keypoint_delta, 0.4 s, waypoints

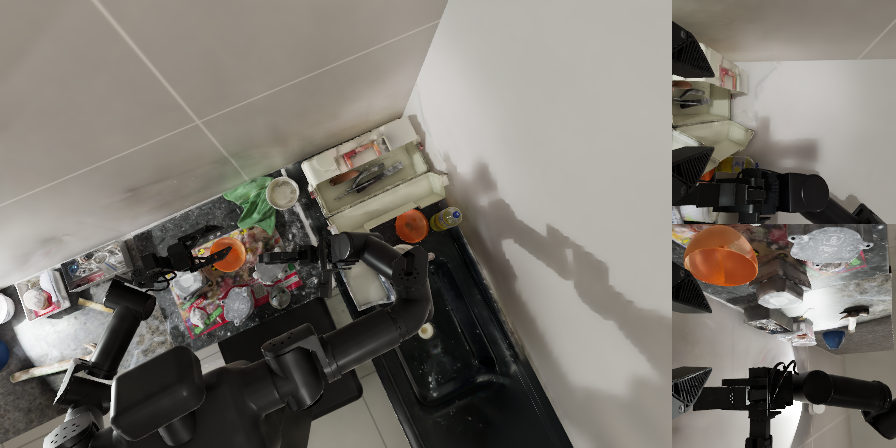R -214 1267 71, -98 20 -6, -20 -98 3, 46. L -323 1214 131, 91 0 42, 42 0 -91, 59. Camera 1490, 0 99 14, 100 0 0

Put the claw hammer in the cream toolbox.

R473511492490476479507463470 L500500500502500495498500504
